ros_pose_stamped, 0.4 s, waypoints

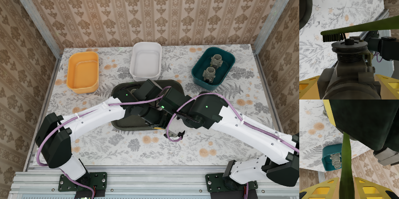R 215 -116 266, 61 -3 -79, 43 85 30, 16. L 173 -60 176, -21 -69 -69, -35 -61 71, 59. Camera -154 -19 956, 50 4 -86, 1 -100 -5
right_pose: {position: {x: 0.2146, y: -0.1159, z: 0.2665}, orientation: {x: 0.263, y: 0.909, z: 0.073, w: 0.313}}
right_gripper: {position: 0.0158}
left_pose: {position: {x: 0.1730, y: -0.0598, z: 0.1757}, orientation: {x: 0.897, y: -0.206, z: -0.029, w: 0.391}}
left_gripper: {position: 0.0592}

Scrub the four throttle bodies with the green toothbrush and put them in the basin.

right_pose: {position: {x: 0.2047, y: -0.1316, z: 0.2968}, orientation: {x: 0.276, y: 0.894, z: 0.136, w: 0.325}}
right_gripper: {position: 0.0000}
left_pose: {position: {x: 0.1732, y: -0.0601, z: 0.1759}, orientation: {x: 0.897, y: -0.206, z: -0.029, w: 0.391}}
left_gripper: {position: 0.0182}
